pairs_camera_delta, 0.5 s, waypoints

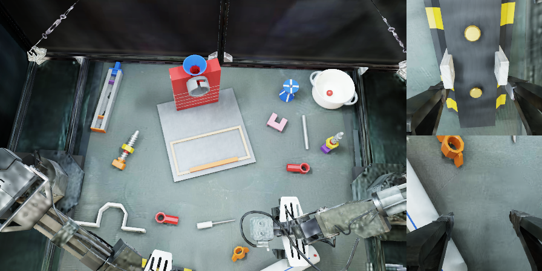R 175 249 840, -31 37 88, -3 -92 38, 60. L -116 362 836, 0 35 94, -21 91 -34, 60. Camera 943, 0 -36 -93

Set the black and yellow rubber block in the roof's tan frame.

R: position x=+0 y=+0 z=+0 rotation rx=+0.0 ry=-0.1 rz=+0.0 | L: position x=-1 y=-1 z=+2 rotation rx=+0.2 ry=-0.2 rz=+0.1 grip=-4
